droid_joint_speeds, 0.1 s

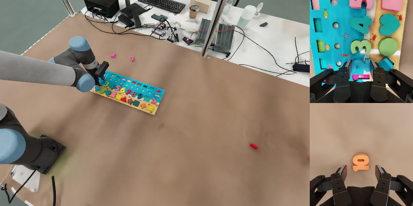R joints -208 -67 110 -132 -90 38, 550 -672 50, -1 1 -100, -91 -42 1, 55. L joints -197 -72 127 -145 -90 70, 477 530 26, 0 0 -100, -100 -6 0, 34. Camera 156 -2 760, 40 20 -89, 44 -90 0

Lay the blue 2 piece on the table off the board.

[0.00, 0.01, -0.01, 0.01, 0.00, 0.00, 0.35, 0.00, -0.03, -0.01, 0.03, 0.00, 0.00, 1.00]
